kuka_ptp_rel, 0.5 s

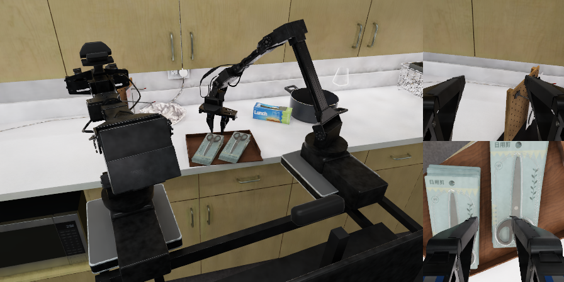R joints 24 32 9 3 45 -119, 413 -113 121, 3 5 -100, 65 76 6, 36. L joints 4 -55 68 0 -16 1, 294 311 466, 100 7 5, 7 -100 -1, 65. Camera -591 313 747, 79 -32 -53, -37 -93 0

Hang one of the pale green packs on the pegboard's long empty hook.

R: PTP_REL {A1 1.51, A2 9.55, A3 -8.16, A4 -0.24, A5 -1.47, A6 1.64}
R: GRIP(35.4)
